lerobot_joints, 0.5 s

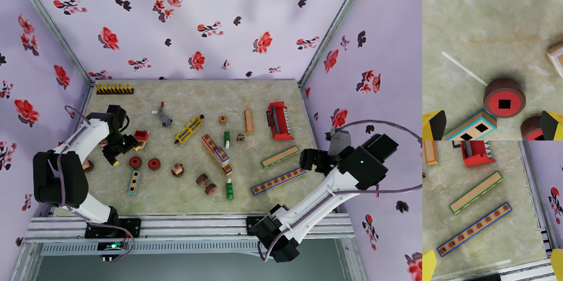R joints -54 58 81 -89 -21 -39, 151 -410 280, 51 -9 -85, -19 -98 0, 93. L joints -4 94 66 -63 0 -47, 276 282 70, -2 0 -100, 68 -74 -2, 78. Camera -121 -44 912, 48 -3 -88, -2 -100 2
{"right_j1.pos": -54.3, "right_j2.pos": 58.3, "right_j3.pos": 81.5, "right_j4.pos": -89.3, "right_j5.pos": -21.3, "right_j6.pos": -38.7, "right_grip.pos": 100, "left_j1.pos": -4.3, "left_j2.pos": 93.8, "left_j3.pos": 65.5, "left_j4.pos": -62.8, "left_j5.pos": 0.2, "left_j6.pos": -46.7, "left_grip.pos": 84}

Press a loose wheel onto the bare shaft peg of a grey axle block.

{"right_j1.pos": -54.3, "right_j2.pos": 58.3, "right_j3.pos": 81.5, "right_j4.pos": -89.3, "right_j5.pos": -21.3, "right_j6.pos": -38.7, "right_grip.pos": 100, "left_j1.pos": -7.9, "left_j2.pos": 91.8, "left_j3.pos": 63.5, "left_j4.pos": -62.0, "left_j5.pos": 0.6, "left_j6.pos": -50.3, "left_grip.pos": 83}
